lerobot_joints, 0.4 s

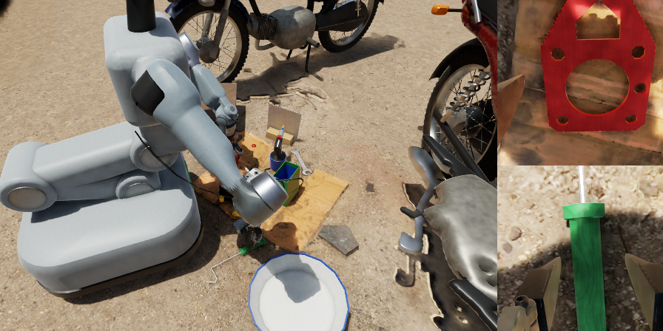R joints -21 41 -72 90 -59 34 -52, 198 -283 30, -22 -13 -97, -15 98 -9, 47. L joints 26 -43 63 -92 -145 -21 -53, 277 215 36, 2 5 -100, 76 -65 -2, 95. Camera -20 -871 1109, 24 66 -71, 94 -35 0
{"right_j1.pos": -20.6, "right_j2.pos": 40.9, "right_j3.pos": -72.4, "right_j4.pos": 90.2, "right_j5.pos": -58.9, "right_j6.pos": 34.0, "right_j7.pos": -51.6, "right_grip.pos": 46, "left_j1.pos": 25.9, "left_j2.pos": -43.5, "left_j3.pos": 63.5, "left_j4.pos": -92.5, "left_j5.pos": -144.9, "left_j6.pos": -20.8, "left_j7.pos": -53.0, "left_grip.pos": 94}

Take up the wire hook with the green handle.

{"right_j1.pos": -19.9, "right_j2.pos": 42.2, "right_j3.pos": -75.2, "right_j4.pos": 87.8, "right_j5.pos": -59.6, "right_j6.pos": 32.8, "right_j7.pos": -49.3, "right_grip.pos": 44, "left_j1.pos": 26.6, "left_j2.pos": -44.6, "left_j3.pos": 63.6, "left_j4.pos": -90.2, "left_j5.pos": -144.9, "left_j6.pos": -20.2, "left_j7.pos": -51.9, "left_grip.pos": 94}
